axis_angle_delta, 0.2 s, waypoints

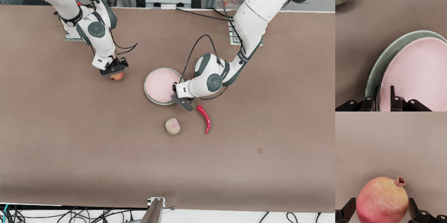R 308 -263 33, 0 0 -100, 33 -94 0, 88. L 432 78 34, -23 -39 -89, -44 -77 45, 21. Camera 873 32 1037, -32 0 -95, -2 100 0

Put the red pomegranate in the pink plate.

right position: 0.4 0.0 -0.3; rotation: -0.42 0.53 -0.74 0.1; gripper: 4.7
left position: 0.3 0.9 0.4; rotation: 0.18 -0.42 -0.89 0.9; gripper: 2.1
